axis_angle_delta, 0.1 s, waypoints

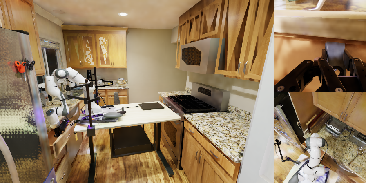R 301 210 -131, -4 -30 -95, 13 94 -30, 30. Camera -204 1583 663, -24 -94 -24, -97 25 0

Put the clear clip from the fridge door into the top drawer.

position: 0.1 -0.1 0.3; rotation: 0.85 0.52 0.11 0.1; gripper: 0.0
